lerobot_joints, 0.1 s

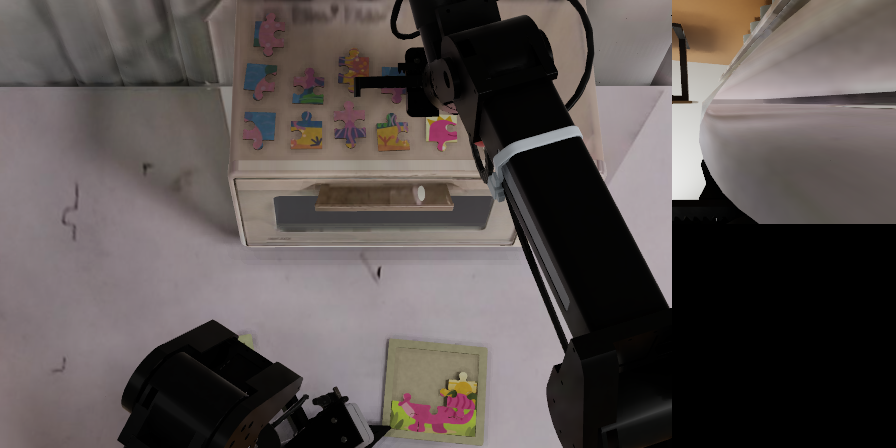R joints 15 128 123 -55 6 14, 536 -115 235, 48 2 -88, -1 100 2, 6. L joints -39 150 31 95 25 14, 262 -50 11, 40 -84 -37, 90 43 1, 0. Camera 7 3 1112, 41 -1 -91, -3 -100 0
{"right_j1.pos": 14.8, "right_j2.pos": 128.1, "right_j3.pos": 123.2, "right_j4.pos": -55.4, "right_j5.pos": 5.8, "right_j6.pos": 13.9, "right_grip.pos": 7, "left_j1.pos": -39.0, "left_j2.pos": 149.7, "left_j3.pos": 31.1, "left_j4.pos": 95.0, "left_j5.pos": 25.0, "left_j6.pos": 14.1, "left_grip.pos": 0}

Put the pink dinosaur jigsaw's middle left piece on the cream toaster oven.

{"right_j1.pos": 15.1, "right_j2.pos": 129.4, "right_j3.pos": 121.5, "right_j4.pos": -52.5, "right_j5.pos": 8.1, "right_j6.pos": 15.2, "right_grip.pos": 0, "left_j1.pos": -39.0, "left_j2.pos": 150.0, "left_j3.pos": 31.0, "left_j4.pos": 94.0, "left_j5.pos": 24.5, "left_j6.pos": 14.1, "left_grip.pos": 0}
